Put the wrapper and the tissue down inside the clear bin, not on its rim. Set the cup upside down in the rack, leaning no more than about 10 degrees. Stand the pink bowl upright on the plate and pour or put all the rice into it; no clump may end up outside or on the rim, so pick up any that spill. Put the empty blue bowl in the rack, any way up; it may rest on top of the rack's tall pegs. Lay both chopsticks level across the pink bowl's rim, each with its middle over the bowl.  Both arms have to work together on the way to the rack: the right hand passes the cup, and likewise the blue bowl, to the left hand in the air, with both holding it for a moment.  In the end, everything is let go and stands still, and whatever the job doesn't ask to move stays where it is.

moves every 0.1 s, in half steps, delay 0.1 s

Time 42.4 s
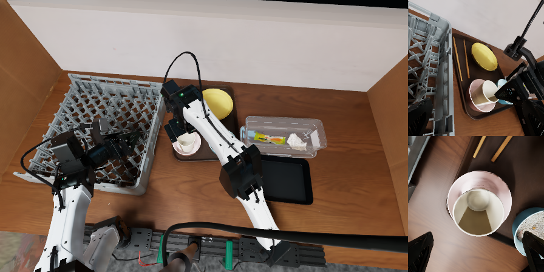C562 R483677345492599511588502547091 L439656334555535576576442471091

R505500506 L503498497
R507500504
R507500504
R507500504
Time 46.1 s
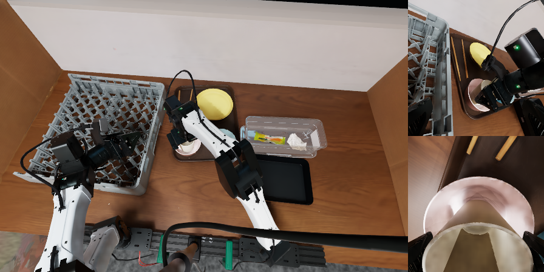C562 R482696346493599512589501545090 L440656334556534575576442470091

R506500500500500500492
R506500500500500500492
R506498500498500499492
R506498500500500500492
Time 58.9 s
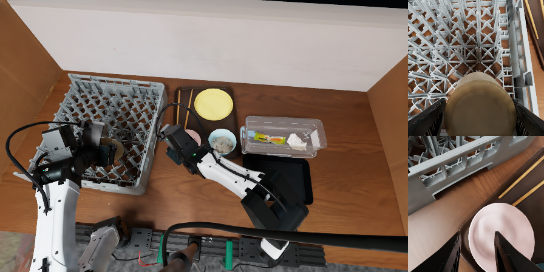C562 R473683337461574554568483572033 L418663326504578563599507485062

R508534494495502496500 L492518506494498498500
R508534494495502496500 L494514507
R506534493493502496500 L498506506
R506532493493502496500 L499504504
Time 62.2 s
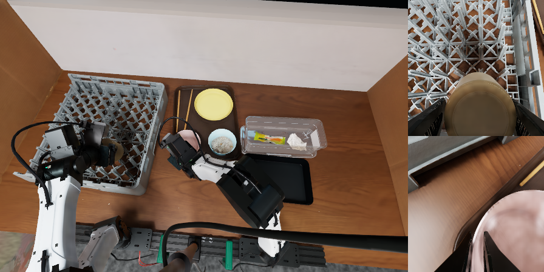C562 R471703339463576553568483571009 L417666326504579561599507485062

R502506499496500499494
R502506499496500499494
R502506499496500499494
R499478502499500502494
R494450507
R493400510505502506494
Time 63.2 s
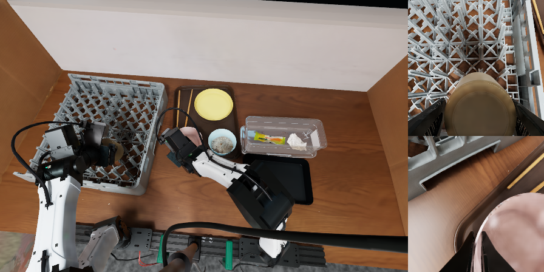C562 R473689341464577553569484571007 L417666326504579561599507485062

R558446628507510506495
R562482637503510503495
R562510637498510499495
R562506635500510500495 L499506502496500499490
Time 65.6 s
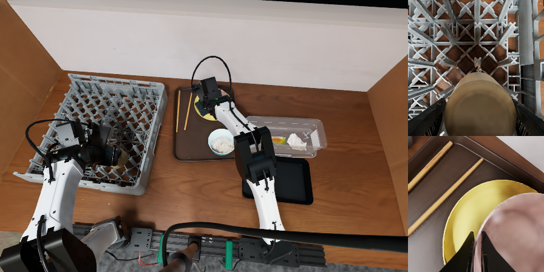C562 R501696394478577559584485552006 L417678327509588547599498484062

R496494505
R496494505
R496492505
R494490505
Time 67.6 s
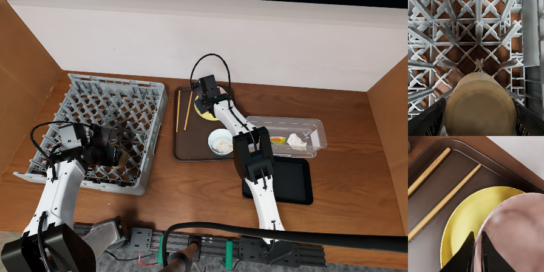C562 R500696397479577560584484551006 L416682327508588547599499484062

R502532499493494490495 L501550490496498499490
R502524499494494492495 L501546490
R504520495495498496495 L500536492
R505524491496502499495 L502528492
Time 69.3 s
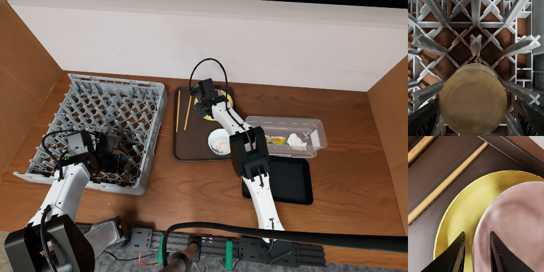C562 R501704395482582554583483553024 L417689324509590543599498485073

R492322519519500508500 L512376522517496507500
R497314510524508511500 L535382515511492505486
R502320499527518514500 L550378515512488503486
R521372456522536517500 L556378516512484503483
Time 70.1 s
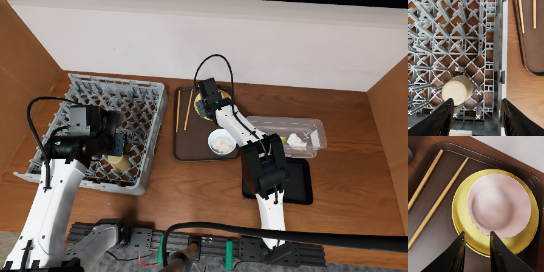C562 R505684381491577564595488529024 L430658327504588548599501489046

R561454399519584527500 L501498504497496495500
R565454398520586525500
R570460396518588524500 L501494502
R570464397520588525500 L502494501
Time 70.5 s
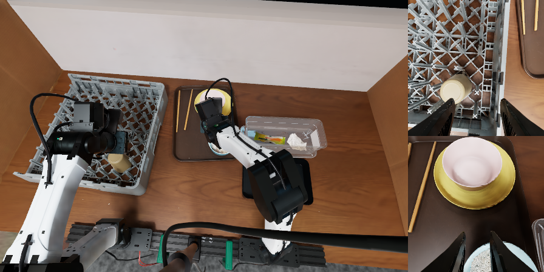C562 R512684362509574566599496491024 L431658328503589546600501493045

R570466397522588523500 L502494501
R569466401526588524500 L502494501
R566468405528588525500 L502494501
R558486431527574522500 L502494501
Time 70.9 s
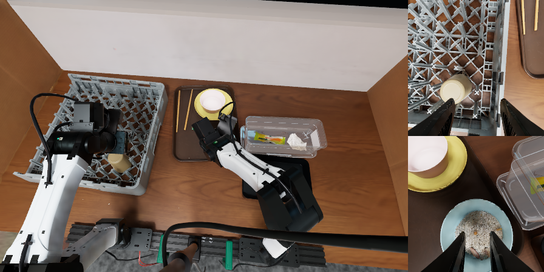C562 R521683343530573561588504452024 L431658328503589546600501493045

R550504458526562518500 L502494501
R544520486518540511500 L502494501
R538530499507524504500 L501494502
R524522503504514499500 L499494502
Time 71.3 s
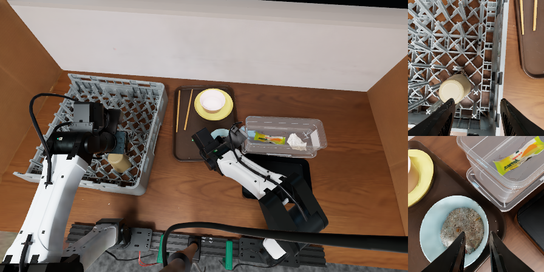C562 R526686336539571558570518431024 L431658328504589546600500492045

R515514498502508494500 L499494502
R513504498504506495500 L499494502
R515498500504506495500 L499494502
R515498500502504494500 L499494502
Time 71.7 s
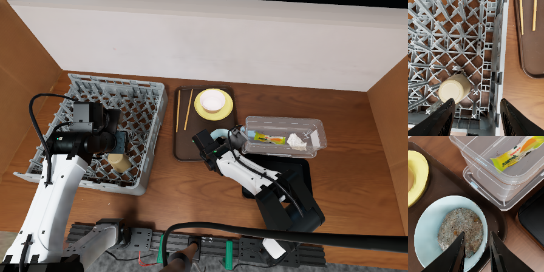C562 R527688336541571557569518429024 L431658328504589546600499493045

R513498500501504496500 L499494502
R513498500 L499494502
R513498500 L499492502
R513498500 L499494502
R513498500 L499496502
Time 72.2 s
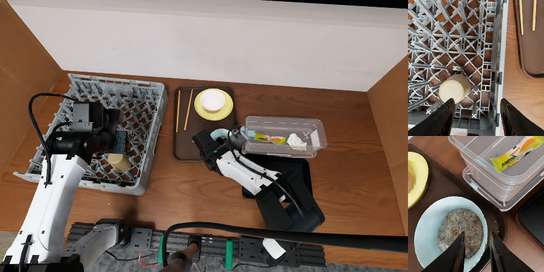C562 R527688336541571558568518429024 L431658328504589546600500492045

R513498500
R509498498
R504500499
R504500499
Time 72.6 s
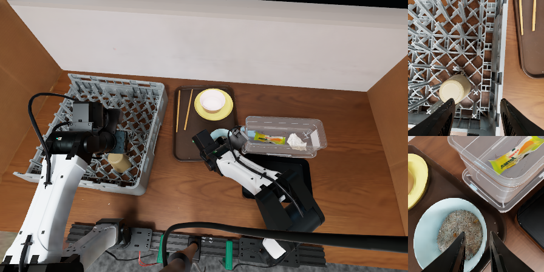C562 R528688336542570558568518429024 L431657328504588546600500492045

R504500499
R504500499
R504500499
R504500499
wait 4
R510510503496500499500
R519518506
R524536511494498500500
R522548517491494502500
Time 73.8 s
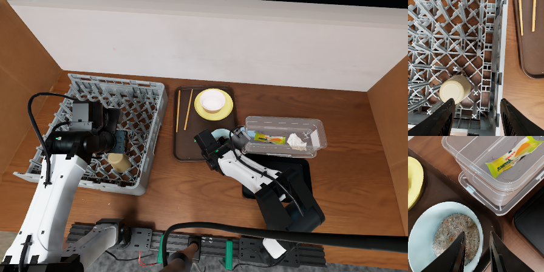C562 R531689337544570557567517428024 L431657328504588547600500492045

R513556512491492502500
R504556507491492502500
R495554503493492502500
R491550502495494503500
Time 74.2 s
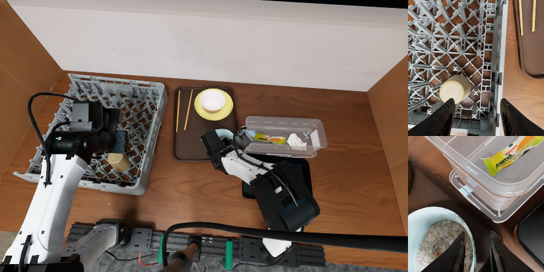C562 R534697339544571556567516427024 L431657328504588547600500492045

R492538500495494503500
R494528500495494503500
R488510499502496501500
R484500497505498497500
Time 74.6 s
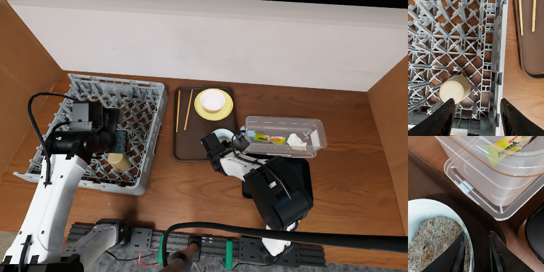C562 R534703339543571556568515428024 L431657328504588547600500492045

R487500496505498497476
R488500499502498499476
R490502497502498501493
R491506495499498502493
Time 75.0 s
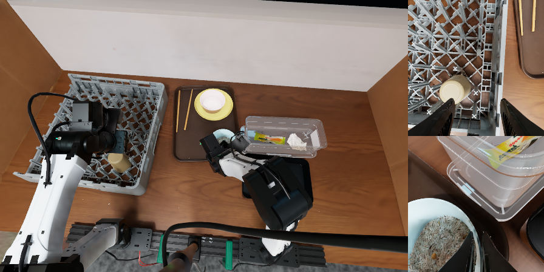C562 R533702339544569557568516428008 L431657328504588547600500492045

R491506495498498501493
R489482501501498502494
R486456504
R482410511508498507494
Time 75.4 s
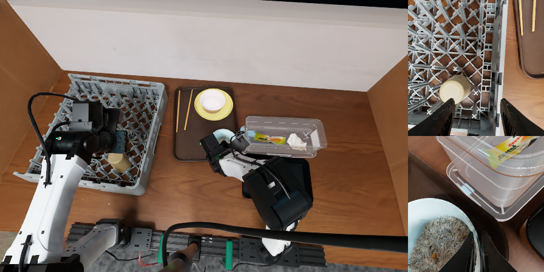C562 R534702339545569556567515427008 L431657328504588547600500492045

R474366524516496511494
R476342541521494513494
R483336551522492511494
R493372575513478500494
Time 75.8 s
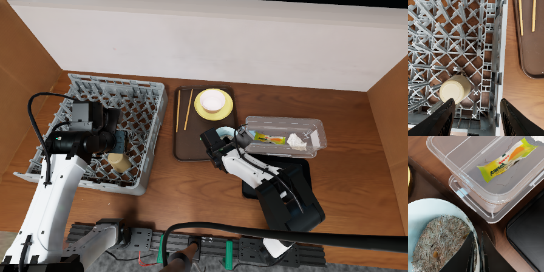C562 R534688338546570555568512427007 L431657328504588547600500492045

R500406598505466489494
R502436621497448476494
R498458635491436466494
R499466637488428457494
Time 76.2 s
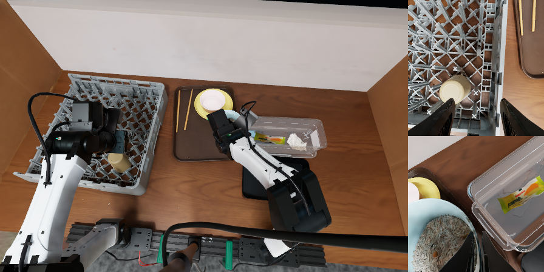C562 R537677355541566563579508440007 L431657328504588547600500492045

R502458636487424452494
R501442638491424452494
R500432642493424452494
R499436639493422452494
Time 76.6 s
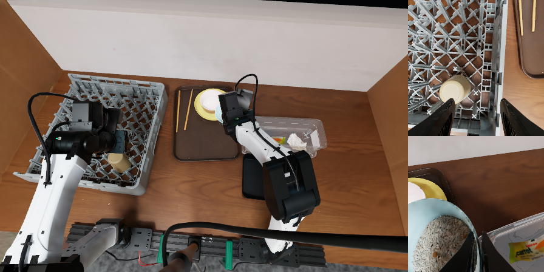C562 R541676372536563569592486464007 L431657328504588547600500492045

R497442637491422454494
R497442637493422454494
R495438638496422455494
R492440633500422458494
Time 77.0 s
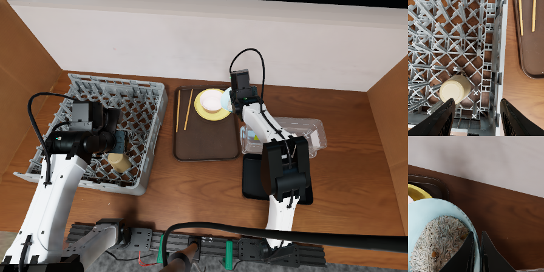C562 R546672393527563573593463498007 L431657328504588547600500492045

R491442629502424459494
R487452600503436468494
R482456576507448477494
R463470541506466487494
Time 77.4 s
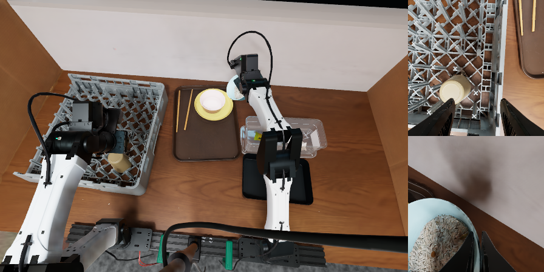C562 R549671411517563576581447526007 L431657328504588547600500492045

R448478522508480494494
R455476512509488498494
R461472512510490503494
R466472511510492503494
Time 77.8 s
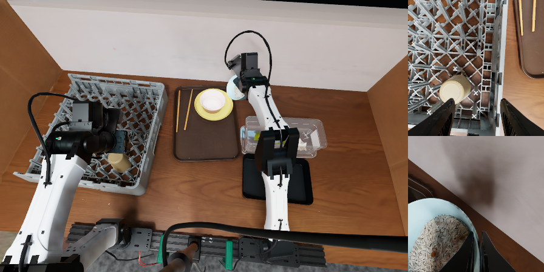C562 R547672413514564576576444533007 L431657328504588547600500492045

R473470513510492503494
R476472512510492503494
R476472512510492503494
R474472511510492503494
R474472511510492503494
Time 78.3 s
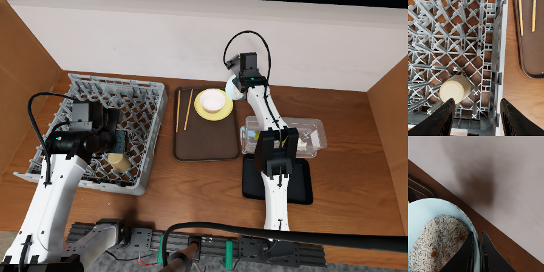C562 R547672413514564576576444533007 L431657328504588547600500492045

R474472511510492503494
R474474509508492502494
R474474509508492502494
R476474510508492502494
R474474509508492502494
R474474509508492502494
R476474510508492502494
R476474510508492502494
R474474509508492502494
R474474509508492502494
R474474509508492502494
R476474510508492502494
R474474509508492502494
R476474510508494502494
R476474510508494502494
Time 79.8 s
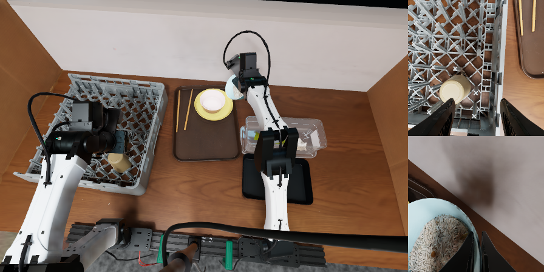C562 R546672413513563576576444533007 L431657328504588547600500492045

R478474510508494502494
R480474511508494502494
R483474509508494502494
R483474509508494502494
R472456511513492500494
R463438512518490495494
R450434513521490485494
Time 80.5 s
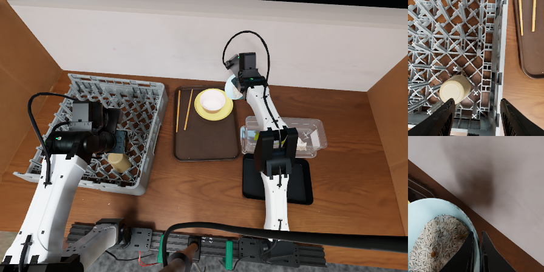C562 R545671414513562578575443533007 L431657328504588547600500492045

R441436508519492477494
R446466501513496470494
R457492498510500467494
R476504497504502472494
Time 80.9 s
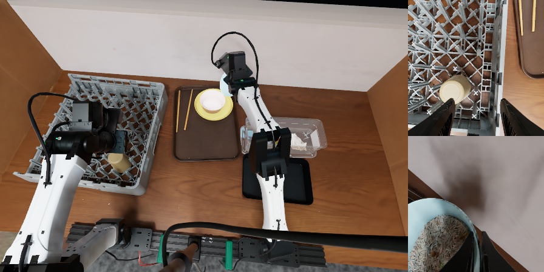C562 R537667415517555582567433531007 L431657328504588547600500492045

R493508494500504477494
R501500498503506488494
R500500500503506497494
R494498500
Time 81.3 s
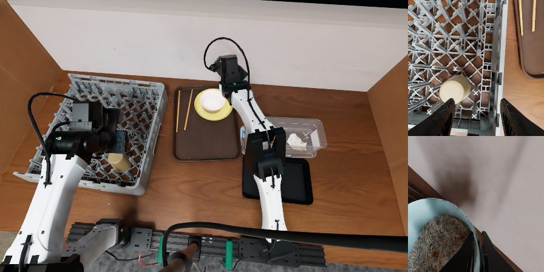C562 R536669414524552582561426529007 L431657328504588547600500492045

R489496503
R489496503
R487498502
R487496502
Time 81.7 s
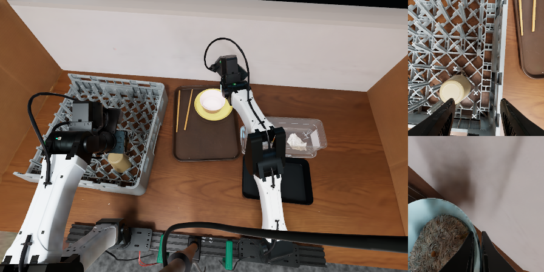C562 R537669414526552581561426529007 L431657328504588547600500492045

R487496502
R487496502
R487496502
R487496502
R487496502
R487496502
R489496503
R493496502
R499496504
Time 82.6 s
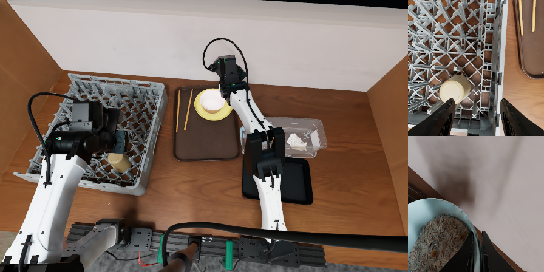C562 R535669414525552582561426529007 L431657328504588547600500492045

R499496502
R499496502
R499496502
R499496502
R499496502
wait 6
R496482501506498495494
R490466497509498490494
R482460491514498475494
R473450484515498463494
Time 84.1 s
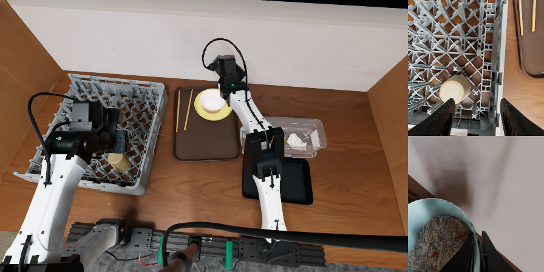C562 R534668415526547585559423524007 L431657328504588547600500492045

R467444476515498455494
R471436473519502449494
R477448472517504449494
R485464475511506449494
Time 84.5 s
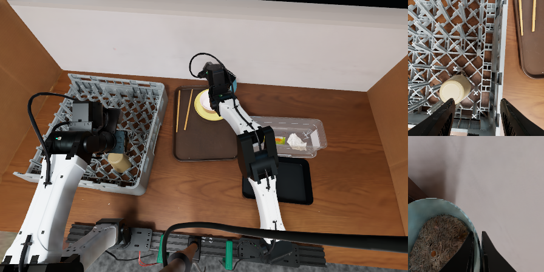C562 R525668414532532589542411517007 L431657328504588547600500492045

R490480476506506452494
R492490479503506455494
R490500478500506456494
R487506480500506458494
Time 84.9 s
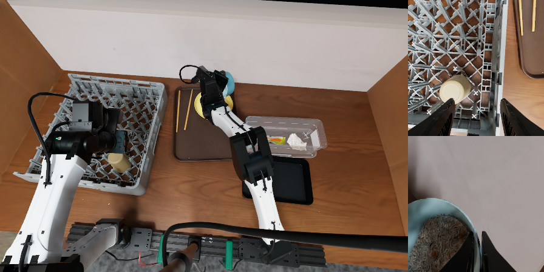C562 R522665412538517591525403508007 L431657328504588547600500492045

R484514483497504460494
R482524482495504459494
R482526484495504459494
R482524484495504459494
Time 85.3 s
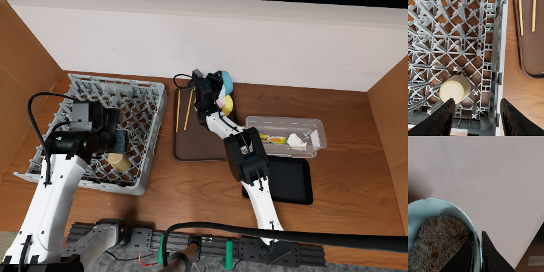C562 R518664410541505591510401501007 L431657328504588547600500492045

R479524486496504457494
R477526485496504457494
R477518487497504460494
R476512491497504462494
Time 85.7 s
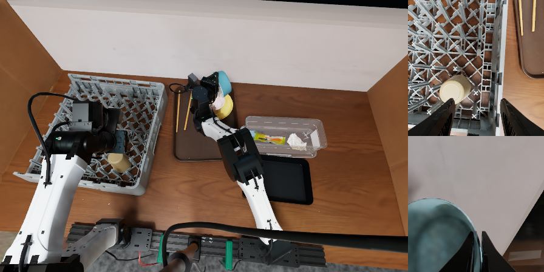C562 R515663408542494591498400495007 L431657328504588547600500492045

R478494496497504468494
R480476498499502475494
R482444497503502482494
R483422495508502488494
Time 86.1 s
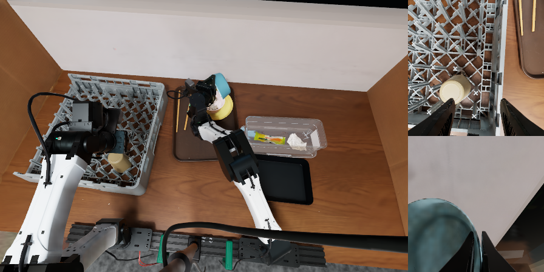C562 R512663406542488590484401494007 L431657328504588547600500492045

R485412494506500493494
R486400492506498500494
R484408477495496515494
R485412460489496530494
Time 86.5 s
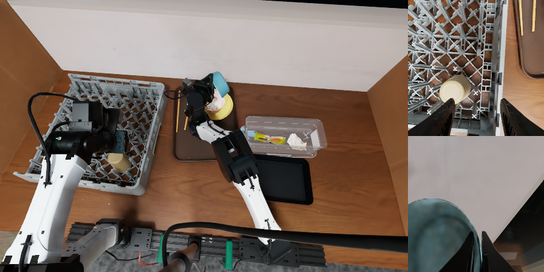C562 R509662406541490591480402499007 L431657328504588547600500492045

R478430433481492551494
R472456417476490566494
R468468411477492579494
R461466413478494587494
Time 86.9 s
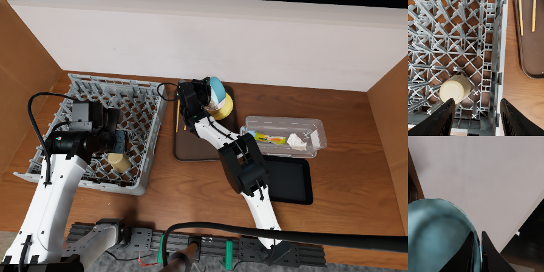C562 R505660394538523590496404526007 L431657328504588547600500492045

R458458417481494592494
R453450419481496594494
R450450421479498594494 L517492505504500495500
R446450420475498591494 L536484513506500487500
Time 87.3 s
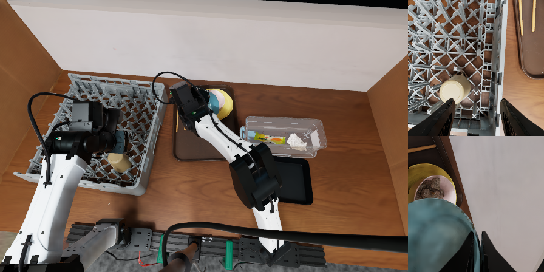C562 R502661381526550583525414544007 L431657328504588547600500492045

R456460422472500588494 L567478522507500475500
R467468420467500584494 L596472528509502463500
R473478415462500580494 L611480526505502456500
R475498407455498576494 L615492521500500452500
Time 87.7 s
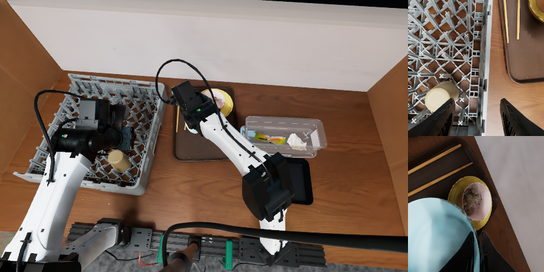C562 R496661368504571571554439558007 L440655331513586550599491491045

R475506407454498572494 L614506515493500452500
R467506405453496569494 L614518510489500451500
R469496420463494556494 L607534506485500452500
R474486438472494546494 L598554500482502453500
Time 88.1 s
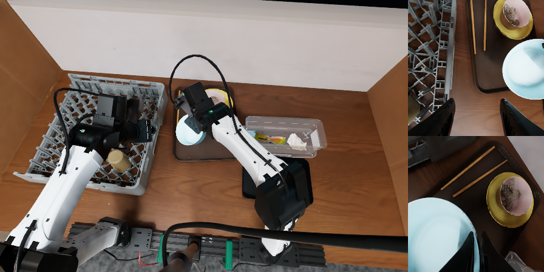C562 R493664354477583551569477568007 L458654338534578552594467488045

R478500462484496525494 L576560491480502463500
R478516475491496508494 L557554483481502473500
R486514483 L527536487488502484500
R491508487 L505526491492500491500
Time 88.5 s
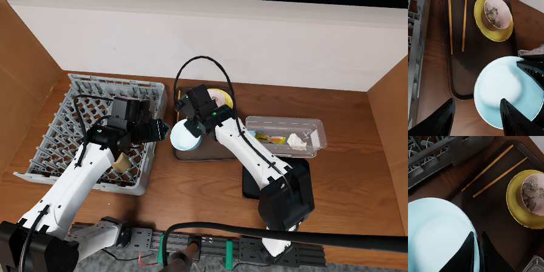C562 R490665351470583547570486570007 L466659339544575549589455490045

R497508489 L498524491493502496500
R501508490 L503522490492502498500
R501508490 L503522490494502498500
R501508490 L503522490494502498500
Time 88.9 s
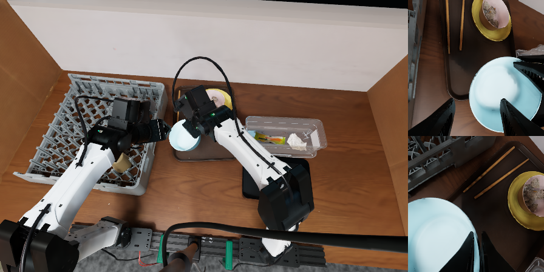C562 R490665351469583547570486570007 L467660339545575549588453490045

R501508490 L503520488494502498500
R501508490 L503520488494502498500
R500504492 L503520490494502498500
R498500493 L503520490494502498500
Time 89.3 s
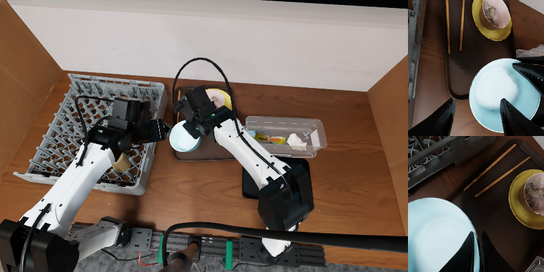C562 R490666350470583546570487570007 L467660339545575549588453490045

R497498495 L503520490494502498500
R497498495 L503520490494502498500
R497498495 L503520488494502498500
R499498496 L503518490
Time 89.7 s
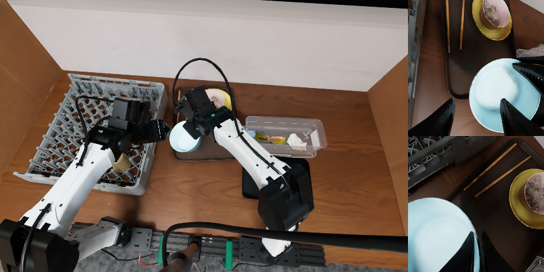C562 R490666350470583546570487570007 L467660339545575548588453490045

R499498496 L504512495
R499498496 L503508497
R499498498 L503508497
R499498498 L503508497
R499496498 L503508497
R499496498 L503508497
R499496498 L501508496
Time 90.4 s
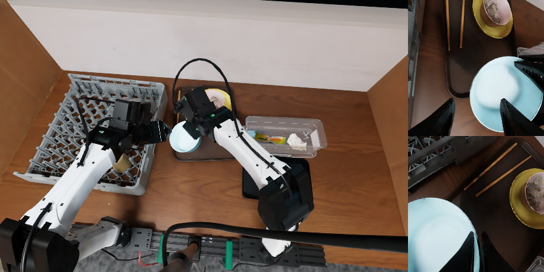C562 R490666350470584546570487570007 L467661338546575547588453491045

R499496498 L501506496
R499496498 L501504496
R499496498
hold
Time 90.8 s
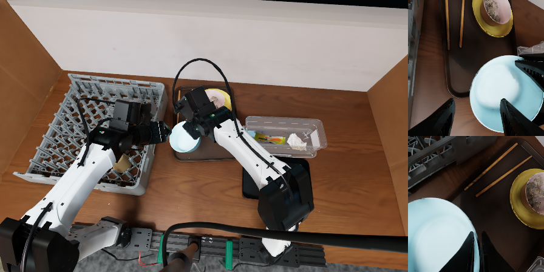C562 R490666350469584546570487570007 L467662338546576547588453491045

hold
hold
hold
hold
